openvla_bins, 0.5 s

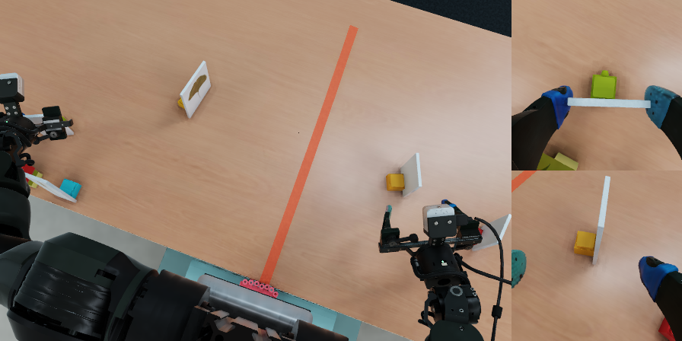R 291 68 820, -2 -70 71, 99 -11 -8, 91. L -421 -106 890, -8 -39 92, 99 -12 3, 59. Camera 915, 0 -28 -96

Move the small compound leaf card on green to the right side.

85 123 122 143 140 74 254 156 126 99 146 129 167 144
